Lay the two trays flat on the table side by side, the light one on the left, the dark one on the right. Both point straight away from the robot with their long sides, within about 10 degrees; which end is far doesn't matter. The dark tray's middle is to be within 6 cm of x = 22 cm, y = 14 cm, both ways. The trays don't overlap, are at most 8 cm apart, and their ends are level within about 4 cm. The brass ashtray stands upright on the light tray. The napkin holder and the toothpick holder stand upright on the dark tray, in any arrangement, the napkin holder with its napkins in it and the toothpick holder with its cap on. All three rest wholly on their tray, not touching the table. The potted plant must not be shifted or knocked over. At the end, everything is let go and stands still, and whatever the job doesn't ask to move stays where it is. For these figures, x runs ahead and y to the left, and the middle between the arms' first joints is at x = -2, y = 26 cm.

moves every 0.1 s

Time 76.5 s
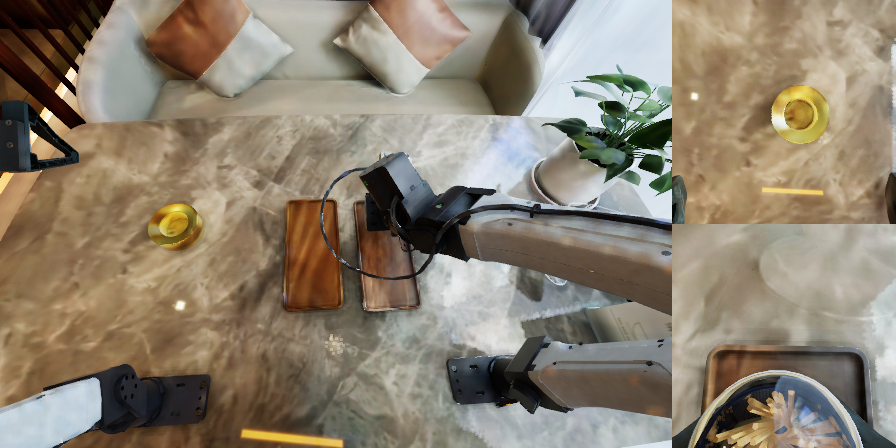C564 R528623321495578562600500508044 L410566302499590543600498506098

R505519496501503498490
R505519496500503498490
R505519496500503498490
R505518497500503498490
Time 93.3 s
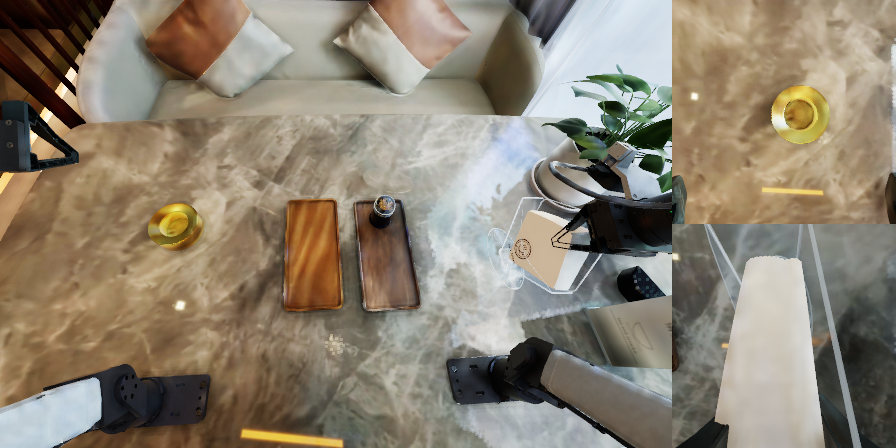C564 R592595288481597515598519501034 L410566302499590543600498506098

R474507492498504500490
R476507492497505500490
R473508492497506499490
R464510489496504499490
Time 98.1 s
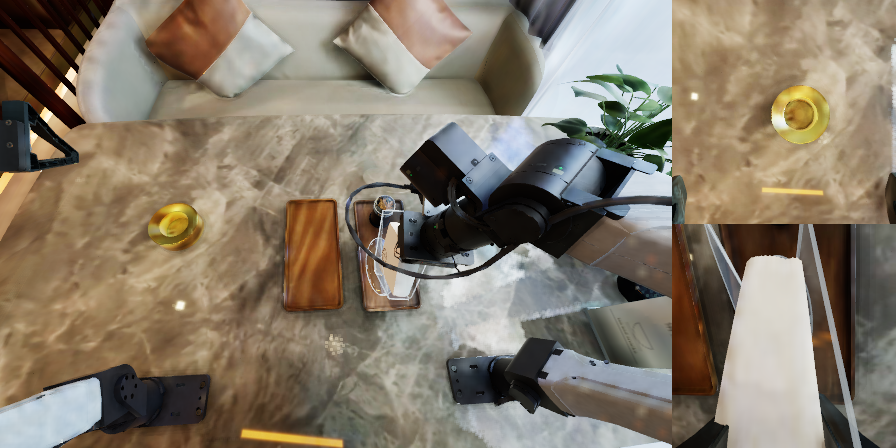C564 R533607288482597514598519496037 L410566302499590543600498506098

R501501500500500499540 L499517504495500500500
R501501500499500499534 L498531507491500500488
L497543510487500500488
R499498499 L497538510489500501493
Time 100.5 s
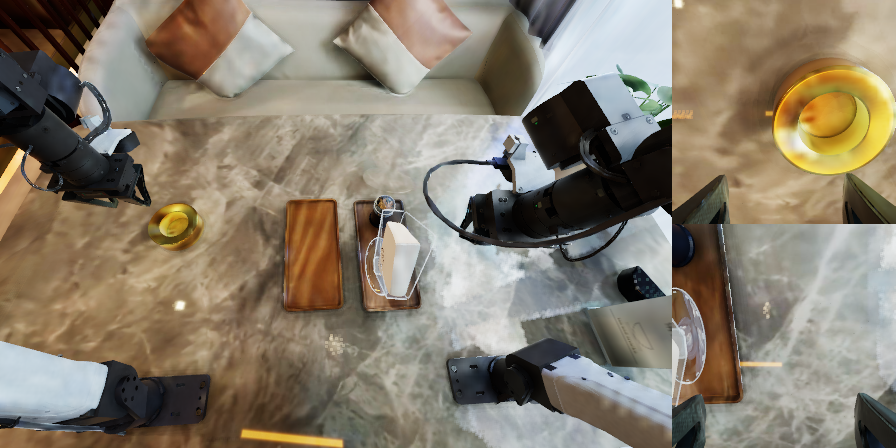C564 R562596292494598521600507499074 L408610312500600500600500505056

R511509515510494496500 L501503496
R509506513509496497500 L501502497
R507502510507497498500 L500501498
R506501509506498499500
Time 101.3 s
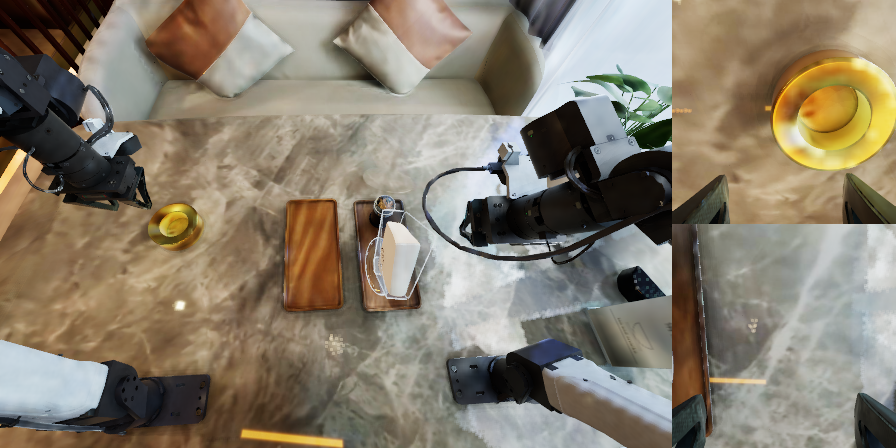C564 R566602297498596529600501504074 L408611311500600498600500505056

R506501506505498499500
R504499504504499499500
R502497503504499500500
R501496502503499500500
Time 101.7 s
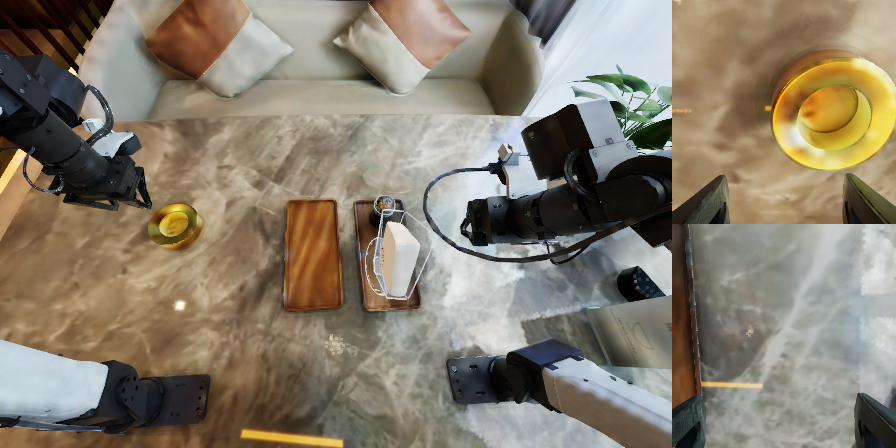C564 R567603298499595530600500505074 L408611311500600498600500505056

R501496502503499500500
R501497501
R501497501
hold
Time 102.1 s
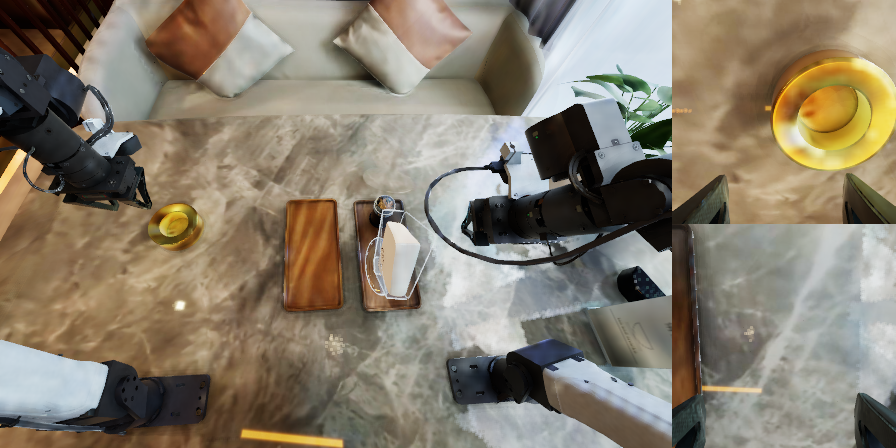C564 R567602298499595532600500506074 L408611311500600498600500505056

hold
hold
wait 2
L500507500
L501515500
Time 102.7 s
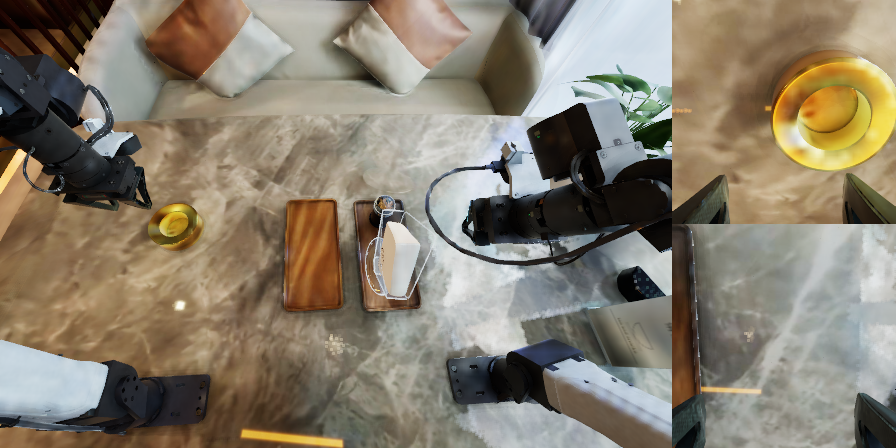C564 R567602299499594533600499506074 L408612311500600498600500505056

L501529499
L501538498
L500530500
L499526504
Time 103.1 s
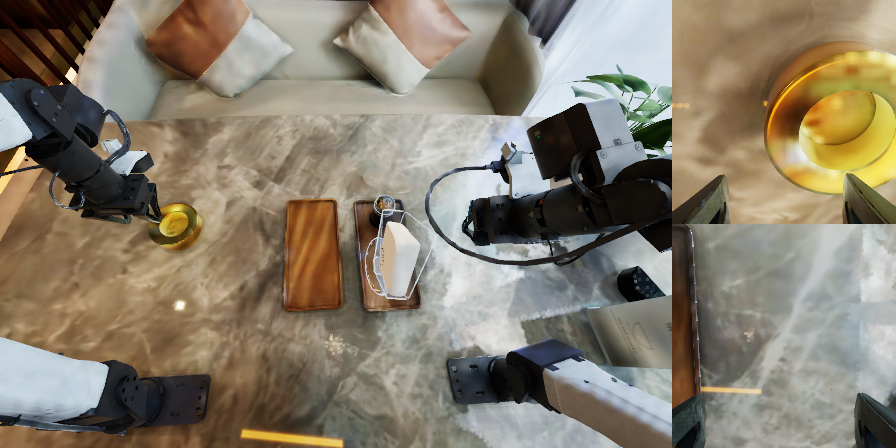C564 R567602298499594533600499506074 L409620309500600495600500505056

L499522506504500501500
L500519504
L500519502
L499517503
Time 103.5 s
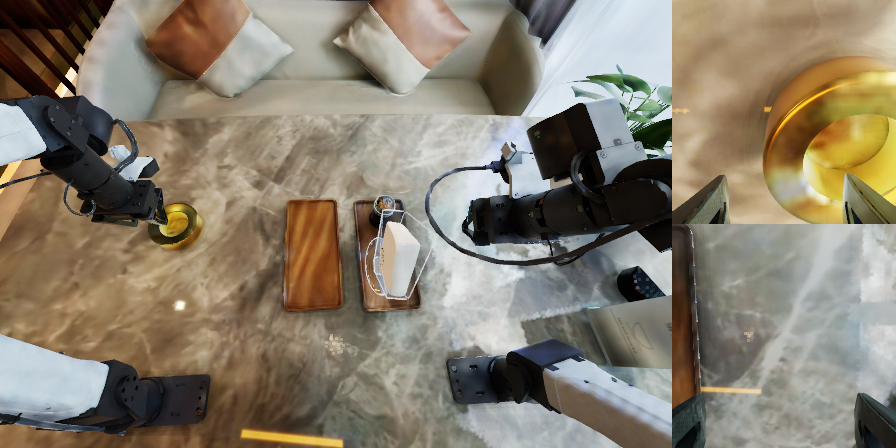C564 R567602298499594533600499506074 L409626310500600498600500505056

L500517502
L500515501
L500513501
L500512500
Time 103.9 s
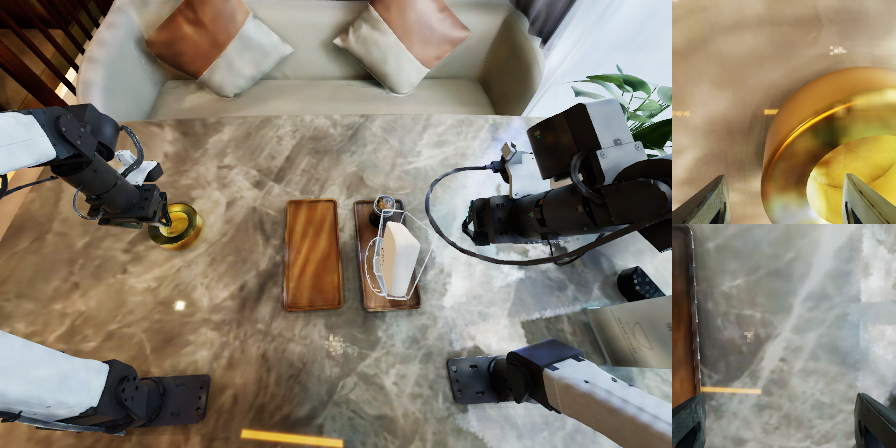C564 R567602298499594533600499506074 L409629310500600498600500505056

L500513499
L500514499
L500512499
L500509499
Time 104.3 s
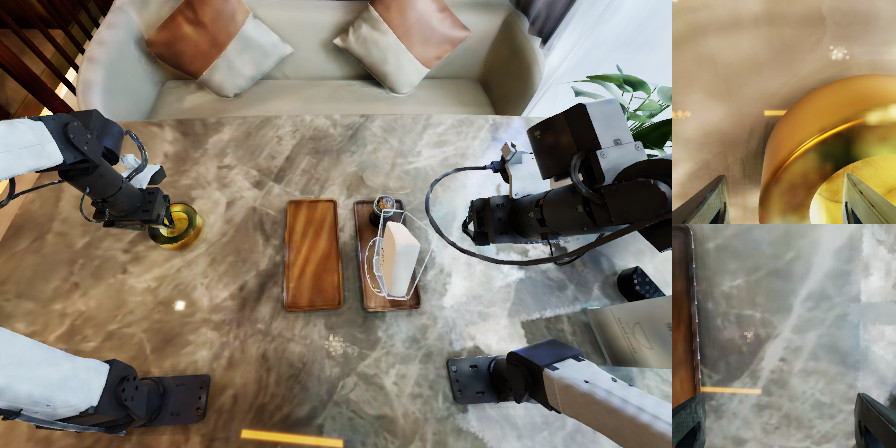C564 R567602298499594533600499506074 L409632310500600498600500505056

L500506499
L501504498
L501504498
L501504497
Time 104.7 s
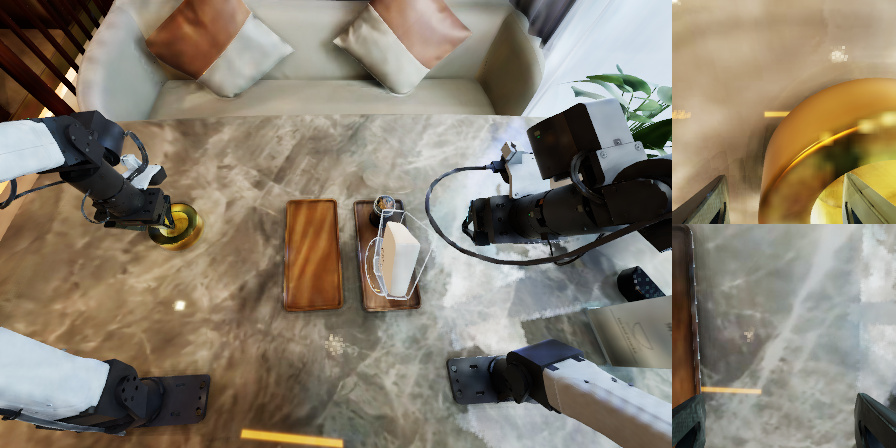C564 R567602298499594533600499506074 L409633310500600499600500505056

L501503498
L500502499
hold
hold
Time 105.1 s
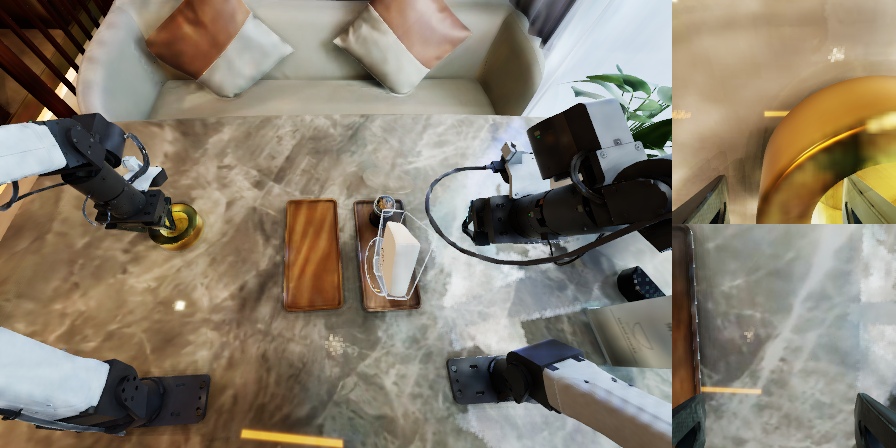C564 R567602298499594533600499506074 L409633310500600499600500505056

hold
hold
L500500500499500500460
L500500500499500500460
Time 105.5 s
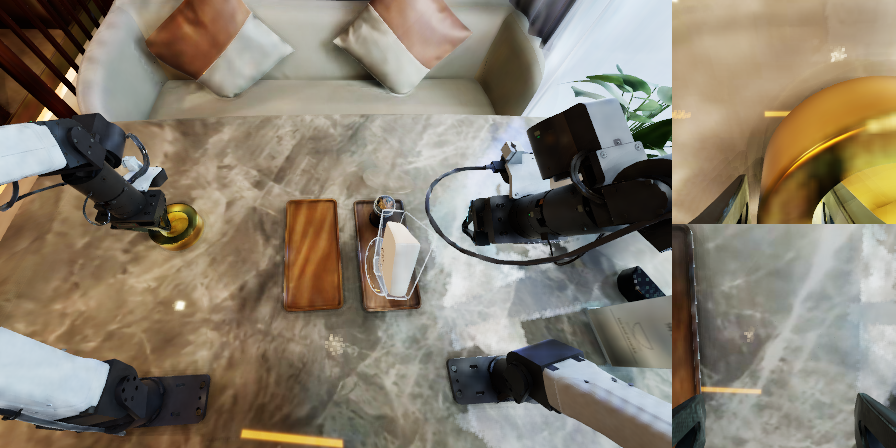C564 R567602298499594533600499506074 L409633310500600499600501505031

L500500500499500500463
L500500500499500500475
L500500499499500500475
L500500499499500500475
L500493500
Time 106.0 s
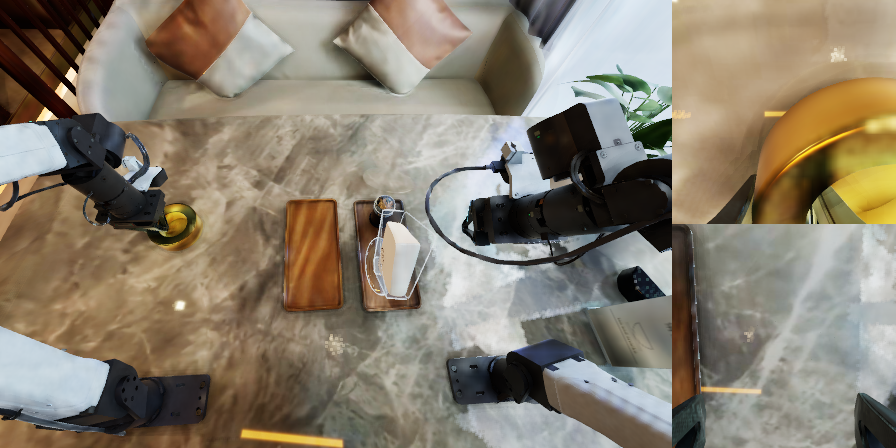C564 R567602298499594533600499506074 L409633310500600498600501505026

L500486500
L500474499
L501464501
L501462503
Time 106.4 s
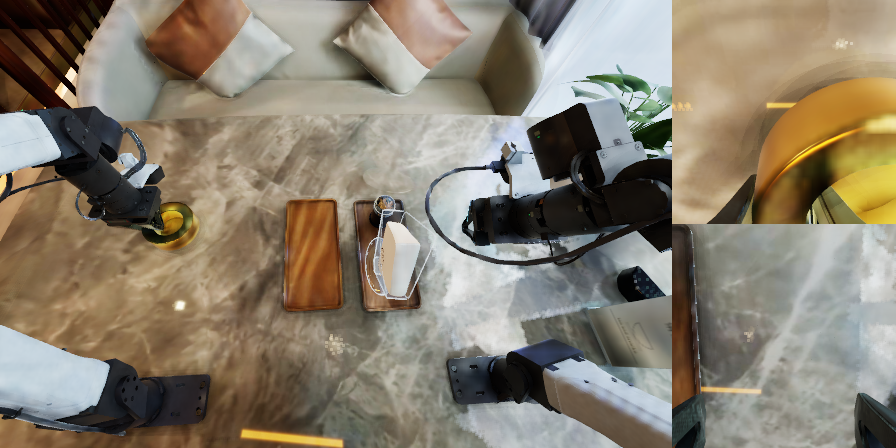C564 R567602298499594533600499506074 L408629310499600495600502505026

L502462502504500499490
L502470500504500499490
L502476500504500499490
L502480502505500499490
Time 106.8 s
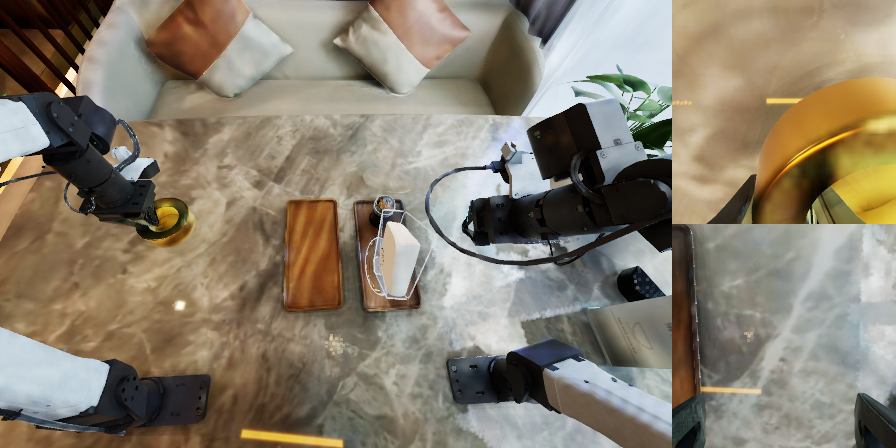C564 R567602298499594533600499506074 L408626309499600493600501505026

L502482504506500500490
L501482505506500500490
L501482505506500500490
L501484505506500500490
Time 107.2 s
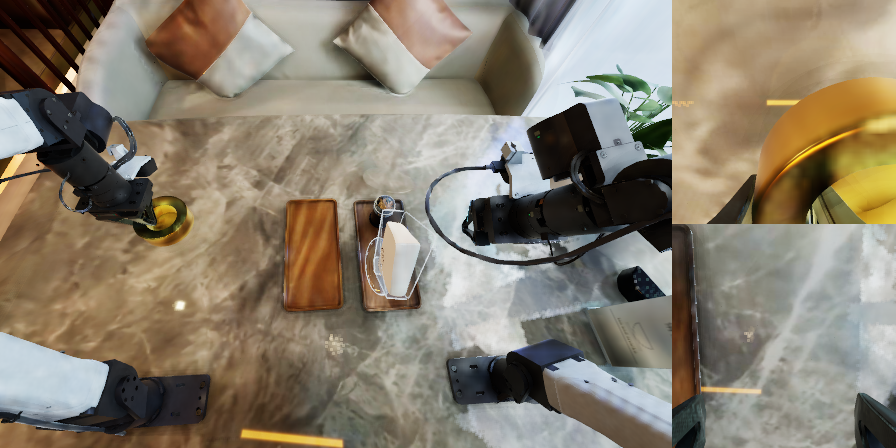C564 R567602298499594533600499506074 L408624309499600494600502505026

L501489504504500499490
L502496502
L502501501
L501502501
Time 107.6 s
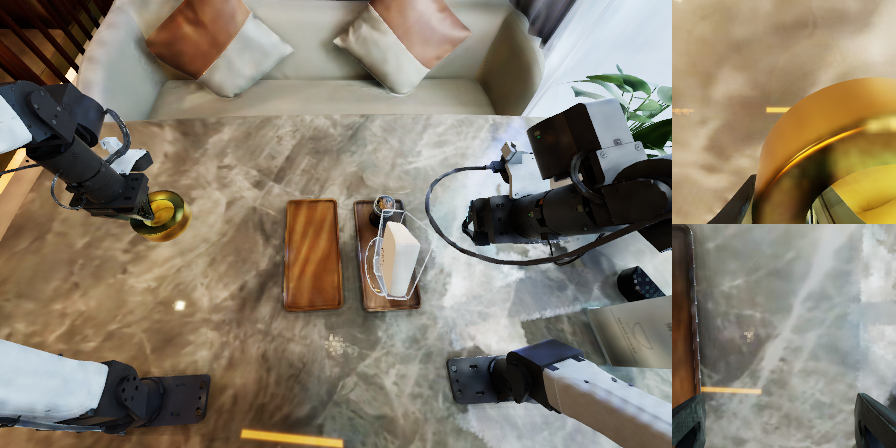C564 R567602298499594533600499506074 L408621310499600498600501505026

L500502500
L500502501
L500502501
L499502500
L499502500
L499502500
L500502500
L500502500
L509502498
L519502496
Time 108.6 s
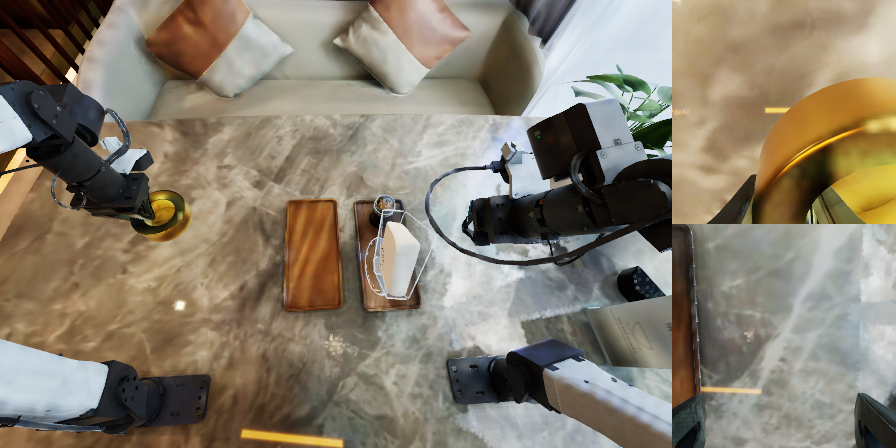C564 R567602298499594533600499506074 L409620310500600498600501505026

L532502493
L542503489
L539502487
L538498488502496501490
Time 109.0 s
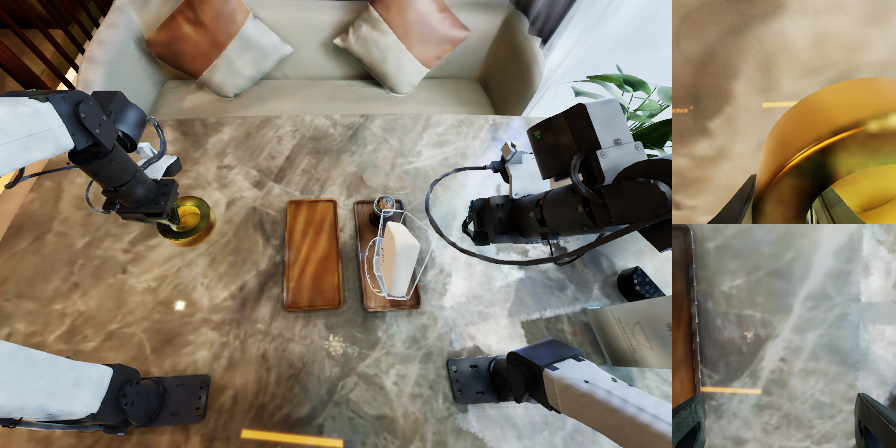C564 R567602298499594533600499506074 L422622308500600495600500501026

L538496489503495501490
L541497489503495501490
L528498491502495501490
L527499491502494501490
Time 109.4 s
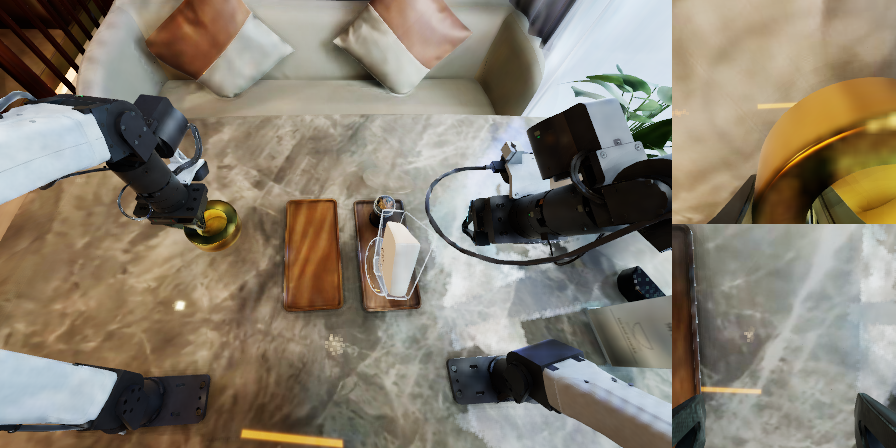C564 R567602298499594533600499506074 L435622306499600497600501501026

L530500490502494500490
L537500488502495501490
L528499490502496501490
L528498490502495500490
